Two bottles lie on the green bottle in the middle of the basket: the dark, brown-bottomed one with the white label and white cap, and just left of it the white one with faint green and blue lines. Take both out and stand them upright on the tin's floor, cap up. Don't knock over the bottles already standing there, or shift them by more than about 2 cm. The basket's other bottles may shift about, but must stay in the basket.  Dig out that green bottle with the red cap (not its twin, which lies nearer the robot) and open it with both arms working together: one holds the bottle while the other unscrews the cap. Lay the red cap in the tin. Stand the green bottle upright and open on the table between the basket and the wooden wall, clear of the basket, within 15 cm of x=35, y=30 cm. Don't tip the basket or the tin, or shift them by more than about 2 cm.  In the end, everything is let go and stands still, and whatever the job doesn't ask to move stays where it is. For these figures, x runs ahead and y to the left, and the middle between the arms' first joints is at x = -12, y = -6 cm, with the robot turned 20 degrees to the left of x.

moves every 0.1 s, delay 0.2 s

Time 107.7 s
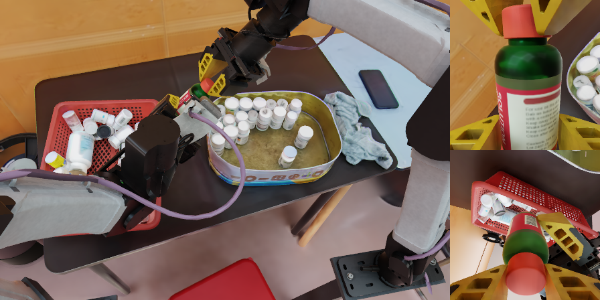C558 R501609349438576482561532428026 L491622348522522595575558469039

R501499501551438514490
R500499500553437515490
R500499501553436515490
R500499501554435515490
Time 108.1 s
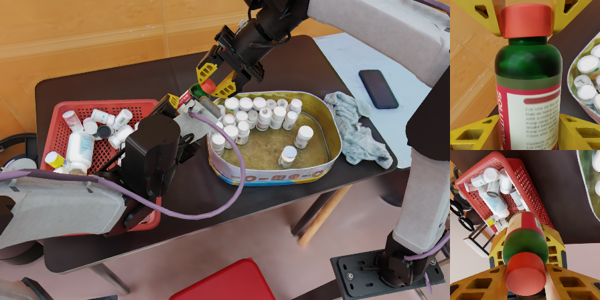C558 R501610349438577482579559483026 L491622348522522595575558469039

R500498501554435515490
R499498500554435515490
R498498500539452512490 L502497500
R498497499525469508490 L502496500
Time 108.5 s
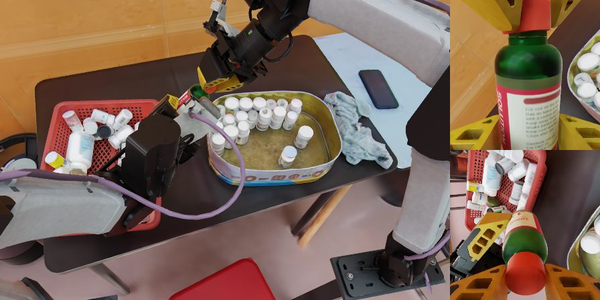C558 R502610350439577483558558557026 L490623347521523595575559469039

R504489500513483505490 L503495500502502498490
R511480502507490503490 L503496500502501498490
R510480502504494503490 L502496500
R506484501502496503490
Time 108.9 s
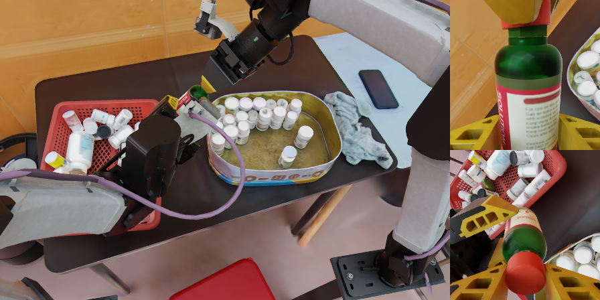C558 R503609351440578483538547579026 L491622347522522595575558469039

R504492501501498502490 L498504499
R503493502 L497506499
R503493502 L497506499498499502490
R503493503 L496506499498499502490
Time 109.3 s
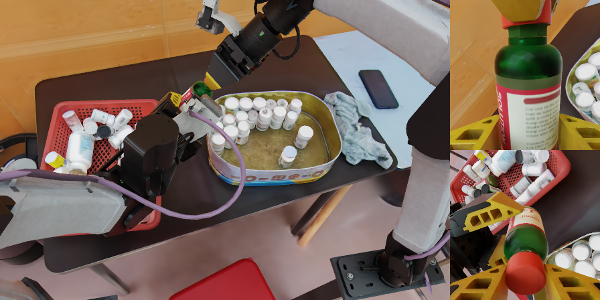C558 R504607350440578482536546581026 L492620348525519595576557469039

R502493503 L496506499498499502490
R502493503 L496506499498499502490
R500495502 L497505499
R499497499 L497505499
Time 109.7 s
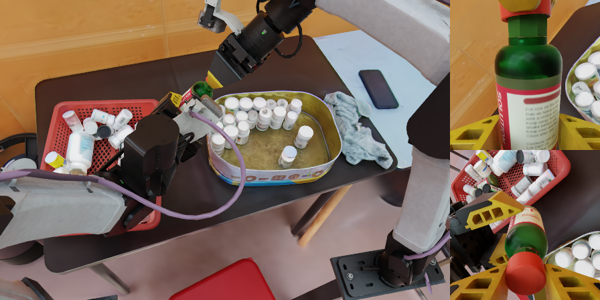C558 R505606351439577482535547581026 L492620348525520595576557468039

R497498497 L497505499
R497498497 L498505499
R498498498 L499504500
R498498498 L500502500
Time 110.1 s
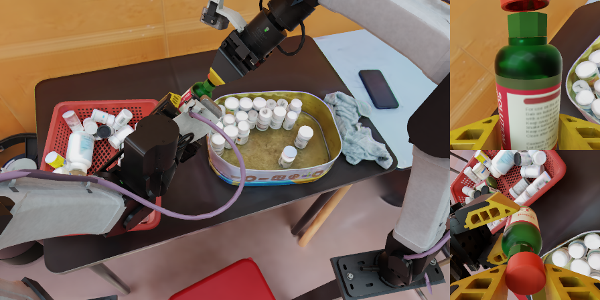C558 R505606352439577483536547581026 L492621347524521595575558468039

R498498498
R498498499
R498498499
R498498499
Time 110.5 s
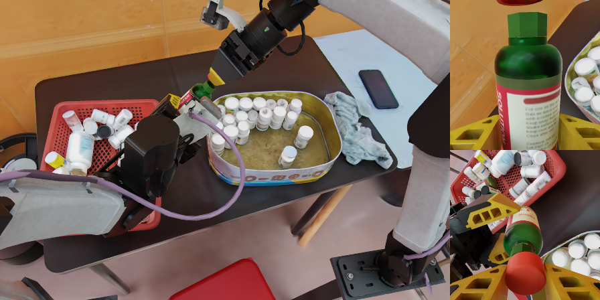C558 R505606352439577483535546581026 L491621347524521595575558468039

R499499499
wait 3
R513498497500502499490
R527497495500505497490
R531505493500511493490
R530512496501517489490
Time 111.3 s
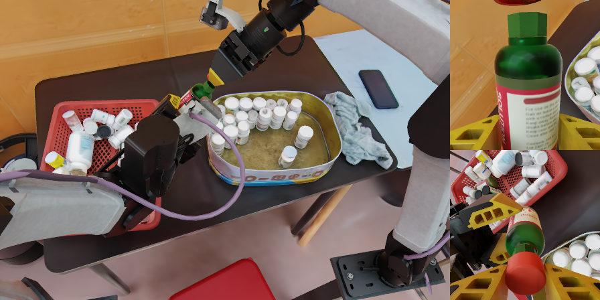C558 R506606350439577482536547581026 L491621347524521595575558468039

R525521500501522486490 L497502506499502497490
R521527503501524484490 L495503511497505493490
R518530504501525483490 L493504516496507490490
R517528503502526483490 L496505517495510487490
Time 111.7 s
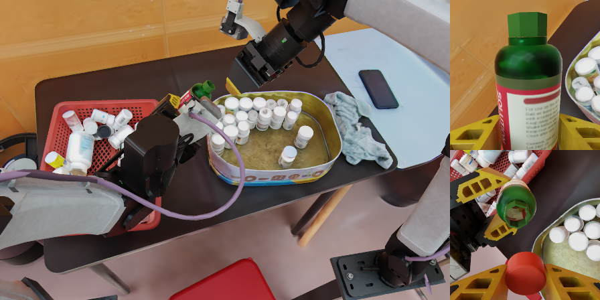C558 R515609347445583491553543574026 L490622348524522595575557468039

R519527504502527483490 L501505517495512486490
R521525505503527483490 L504502517496513485490
R522525505503528483490 L505498518497514484490
R522526504503528482490 L505495518498514483490
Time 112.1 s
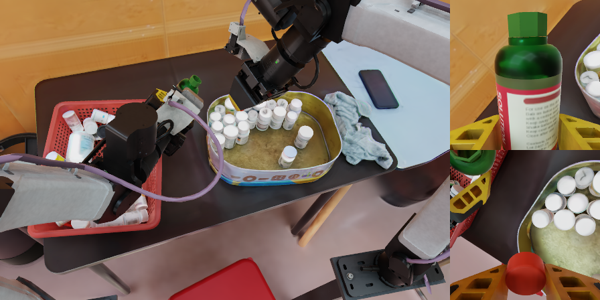C558 R519617345460592502575531558026 L485626354532526591579546459039

R522527503503528482490 L505495518498514483490
R523527503503528482490 L505495518497514483490
R525532503503528482490 L505495517497514484490
R526537503503528482490 L504495517497514484490
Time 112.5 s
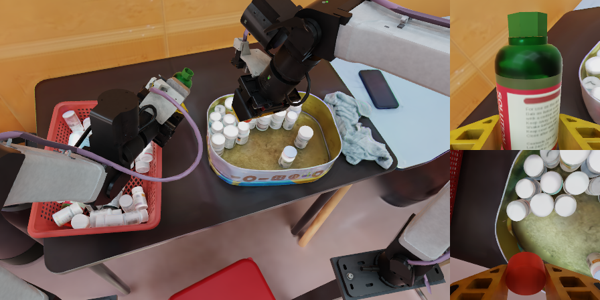C558 R523623343474596508588521542026 L483627359542525587580535452039

R524545503503524483490 L504496515498513485490
R520551504503520485490 L504497513498512486490
R517557504502517487490 L504496511498512488490
R514555505502512490490 L504495510499511489490
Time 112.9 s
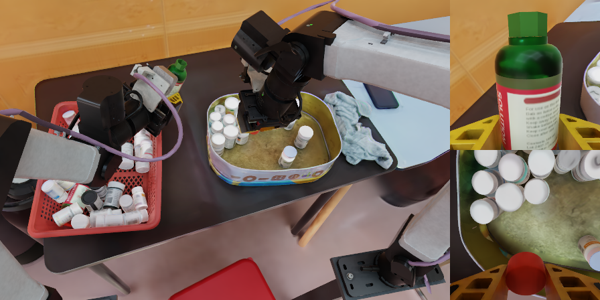C558 R528634341490599512597507522026 L481628364553523582579522443039

R510548506503509493490 L504494510499509490490
R507539507504506495490 L504496508499508491490
R506533507504504496490 L503497506499507492490
R507530506503503495490 L502497506499506493490
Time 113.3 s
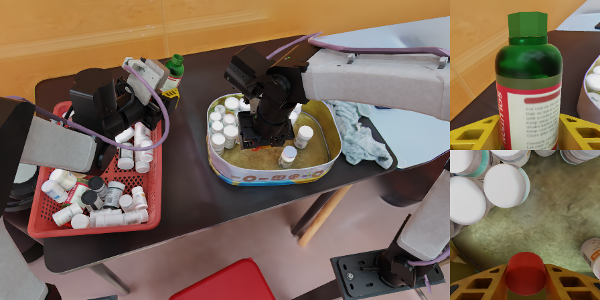C558 R529646341495599512599503515026 L481627367559521578577516438039

R508527504502503495490 L502497506500505494490
R509523503502503494490 L502497505500505495490
R511521502502503494490 L501498506500505495490
R511521501502502494490 L500498508500505494490
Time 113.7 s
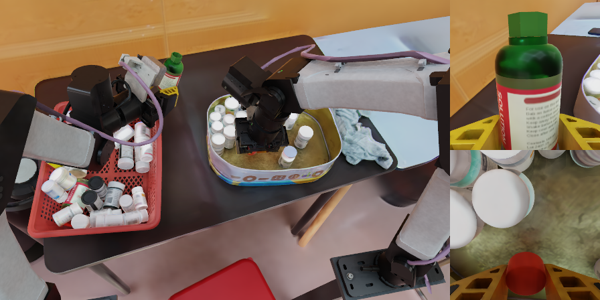C558 R528651342493599514599505514026 L481627368562519576576512436039

R512522501501502493490 L499499509499506493490
R512523500501502493490 L499499509499506493490
R512523500501502493490 L499499508499506493490
R513519500501502493490 L501498506499505495490
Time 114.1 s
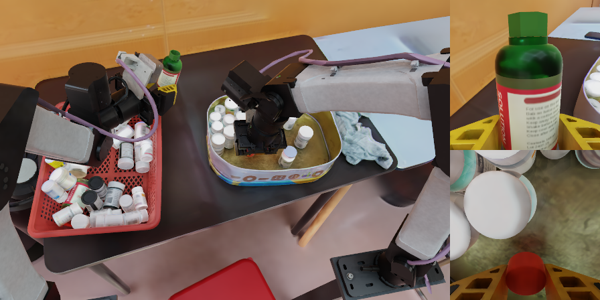C558 R528653343493599515599505514026 L480628370565518574574508434039

R513516500500502493490 L502498503500504496490
R513514500500502493490 L503498502500504497490
R513514499500502493490 L502499502500503497490
R513513499500502493490 L501499502500503498490
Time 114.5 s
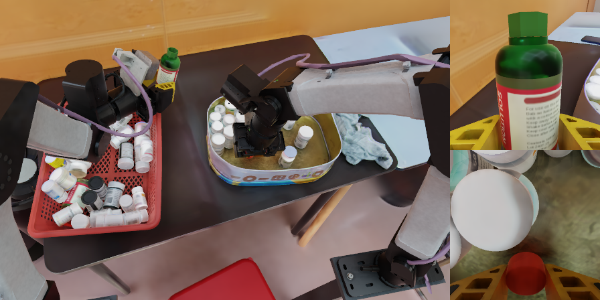C558 R528655343493599515599505514026 L480627371567516573573505432039

R513513500501502494490 L501499503500502498490
R512512499500502494490 L501499502
R509508499500502496490
R504502501
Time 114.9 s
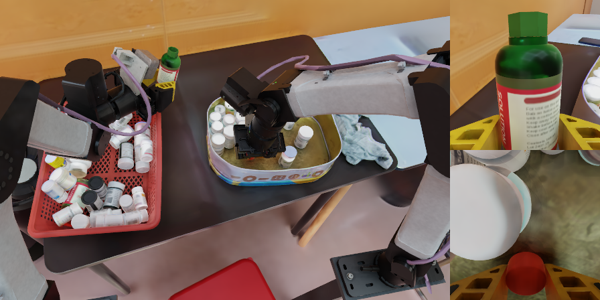C558 R530657342497599515599501514026 L480627371568515572572504431039

R503501501
R503501501
R503501501
R503501500
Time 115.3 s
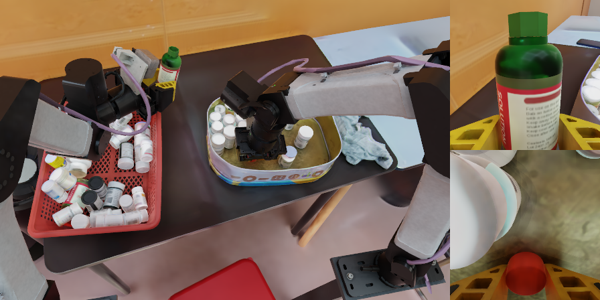C558 R530658342498599515599501513026 L480627371569515571572504430039

R503501500
R502501500
R502501500
R502501500
R502501500
hold
R501501499
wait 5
R501501499500500499514
R501501499500500499514
R501500499500500500511
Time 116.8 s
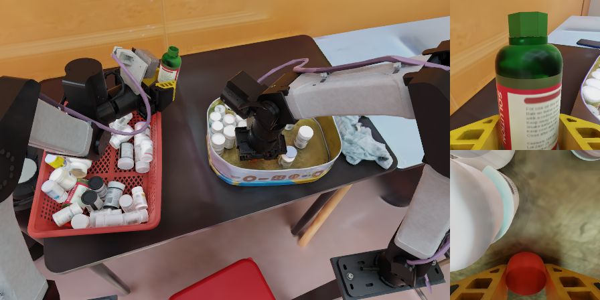C558 R530658343498599515599500513027 L480627371569515571572504430039

R498499499
R498499499
R498500498
R498477498
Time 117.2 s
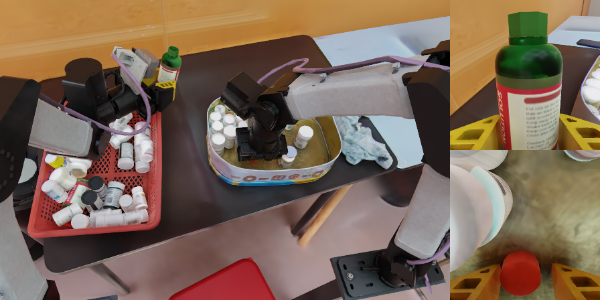C558 R531658343500599516599498512038 L480627371569515571572504430039

R497454498
R493433502501498504500
R485415507504496508500
R486430507505496509500
R483441508507492512500
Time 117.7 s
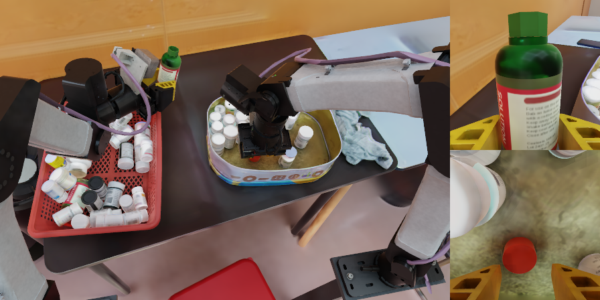C558 R531647343502599515599496513038 L480627371568515571572504430039

R480452509508488513500
R471453514511485517500
R462449521515483522500
R457448524516481526500
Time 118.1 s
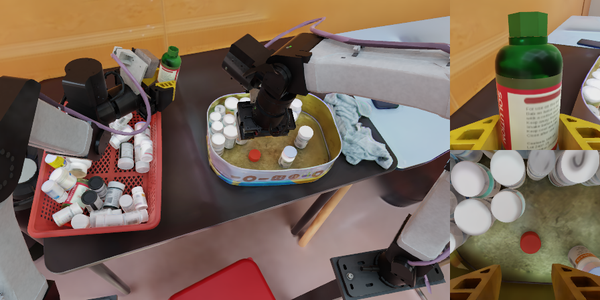C558 R529637346497598521598499520038 L480627371568515571572504430039

R454450526517481527500
R453452526517480528500
R452452525518480528500
R453452524518479528500
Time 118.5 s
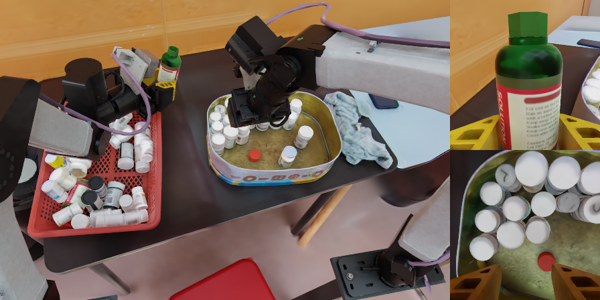C558 R521631352479593530593510535038 L480627371568515571572504430039

R454451523519479528500
R454449523519478528500
R453448523519478529500
R453446523520477529500
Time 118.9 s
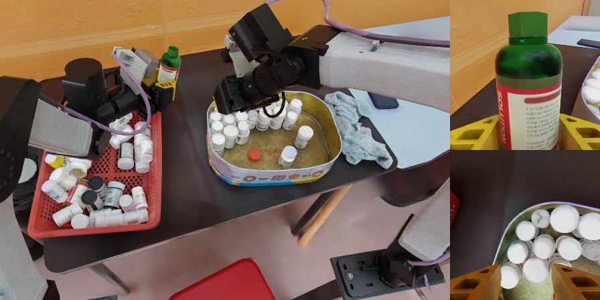C558 R512627359460584536585519550038 L480627371568515571572504430039

R453449522520477528500
R462458514515481522500
R464462512514482521500
R467461510514483520500
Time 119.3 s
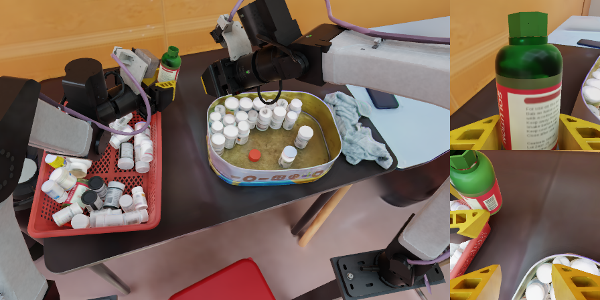C558 R503620366439569539571525566038 L480627371568515571572504430039

R467458512515483521500
R473460509513486518500
R475460507512487517500
R477459506511487516500
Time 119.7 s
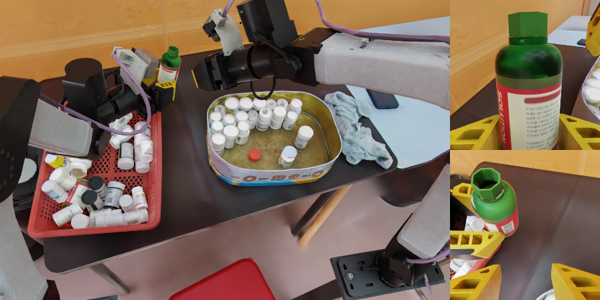C558 R498619369431562538563527573038 L480627371568515571572504430039

R477459507511488516500
R478459507511488516500
R478456507512489516500
R478453507512488516500
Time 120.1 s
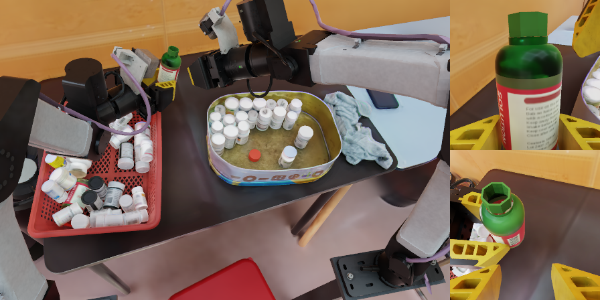C558 R495619371426557535558527577038 L480627371568515571572504430039

R478452508513489516500
R481454506511490515500
R484458504510491513500
R486460502509492512500
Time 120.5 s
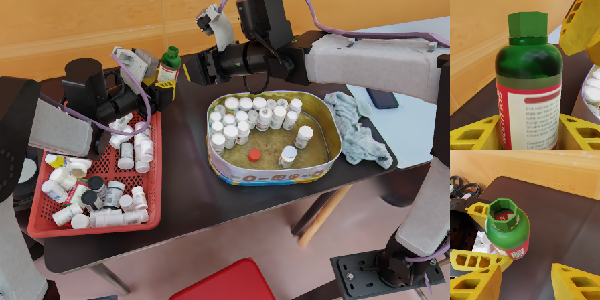C558 R493617372422552535554527580038 L480627371568515571572504430039

R487460502509492511500
R487461502509493511500
R488461502508493511500
R489465501507494510500
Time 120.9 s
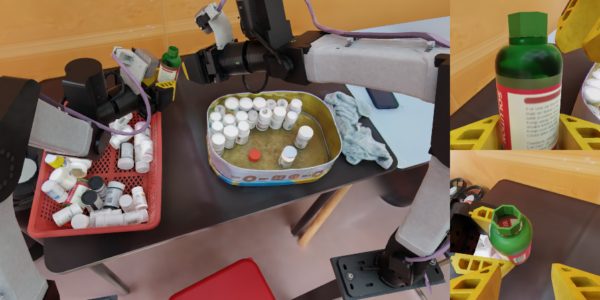C558 R491614373420549534551527582038 L480627371568515571572504430039

R493475499505495507500
R496486498503497504500
R499493497
R500495498
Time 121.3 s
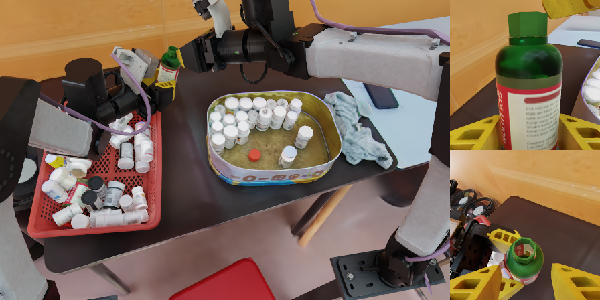C558 R489608373415542533546526585038 L480627371568515571572504430039

R501497499
R502497499
R501497499
R501497499
R502497499
R501498499
hold
